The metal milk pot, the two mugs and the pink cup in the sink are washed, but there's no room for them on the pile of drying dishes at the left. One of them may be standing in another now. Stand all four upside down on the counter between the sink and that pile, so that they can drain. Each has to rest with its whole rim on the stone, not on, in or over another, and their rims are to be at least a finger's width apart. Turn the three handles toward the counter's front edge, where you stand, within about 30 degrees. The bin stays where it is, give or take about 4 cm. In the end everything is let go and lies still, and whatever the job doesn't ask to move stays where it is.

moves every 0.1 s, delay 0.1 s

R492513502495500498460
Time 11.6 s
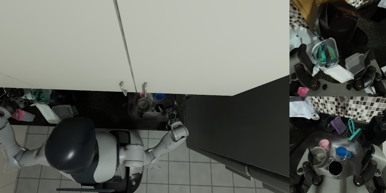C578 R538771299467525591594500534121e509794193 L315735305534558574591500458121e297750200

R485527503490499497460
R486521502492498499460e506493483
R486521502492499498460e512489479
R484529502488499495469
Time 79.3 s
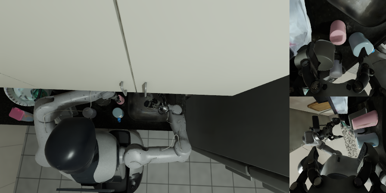C578 R497776302407497538486595474098e555732215 L446776308510599506549501413094e374683271

L499502498
hold
hold
hold
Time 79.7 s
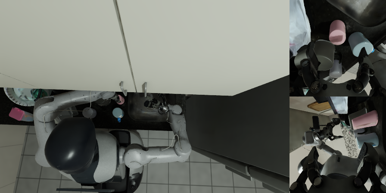C578 R497776302407497538486595474098e555732215 L446776308510599506548500413094e374684272

hold
hold
hold
hold
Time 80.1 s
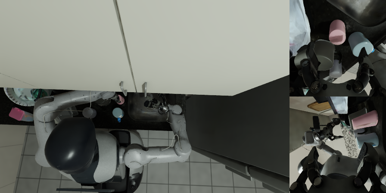C578 R497776302407497538486595474098e555732215 L446776308510599506548500413094e374684272

hold
hold
hold
hold
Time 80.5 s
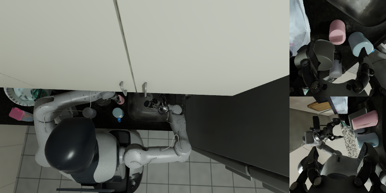C578 R497776302407497538486595474098e555732215 L446776308510599506548500413094e374684272

done
